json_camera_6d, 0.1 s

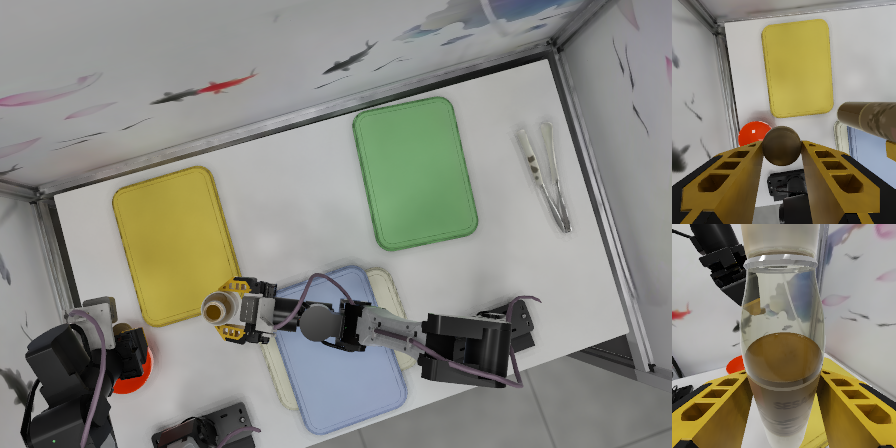R -198 146 990, -99 -12 -2, 12 -99 7, 56. L -359 189 943, -7 -28 96, 98 -19 2, 35. Camera 1212, 0 -7 -100
{"right": {"position": [-0.198, 0.146, 0.990], "rotation": [0.031, -0.070, -0.997, 0.117, -0.990, 0.073], "gripper": 0.056}, "left": {"position": [-0.359, 0.189, 0.943], "rotation": [-0.182, -0.940, -0.288, 0.981, -0.194, 0.015], "gripper": 0.035}}

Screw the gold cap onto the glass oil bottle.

{"right": {"position": [-0.216, 0.184, 1.010], "rotation": [-0.006, -0.071, -0.997, 0.047, -0.996, 0.071], "gripper": 0.015}, "left": {"position": [-0.359, 0.189, 0.943], "rotation": [-0.182, -0.940, -0.288, 0.981, -0.194, 0.016], "gripper": 0.031}}
